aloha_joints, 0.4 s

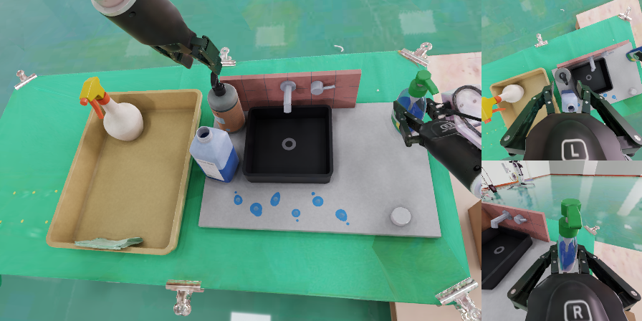R joints 40 -61 -44 47 16 -22 -69, 573 -181 97, 86 34 -38, 37 -93 -1, 35. L joints -135 68 147 -66 46 36 -93, 557 202 249, 33 -13 -94, -30 -95 3, 57. Camera 142 -2 700, 43 22 -88, 11 -98 -19
[-2.348, 1.195, 2.573, -1.157, 0.797, 0.628, -1.622, 0.60, 0.694, -1.068, -0.772, 0.825, 0.280, -0.386, -1.206, 0.37]

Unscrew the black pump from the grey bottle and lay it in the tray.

[-2.251, 1.331, 2.545, -0.854, 0.716, 0.860, -1.618, 0.58, 0.751, -1.143, -0.817, 0.581, 0.249, -0.551, -1.168, 0.00]
